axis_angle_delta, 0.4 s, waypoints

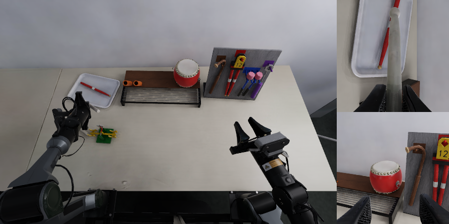R 230 -232 314, 94 30 -14, 31 -95 0, 44. L 374 383 176, 78 18 -60, 62 -5 78, 13. Camera 0 0 850, 45 3 -89, 2 -100 -2

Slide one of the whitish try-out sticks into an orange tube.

right gripper: 4.4
left position: 4.1 -10.1 5.3; rotation: -0.90 -0.04 -0.43 27.8; gripper: 0.0
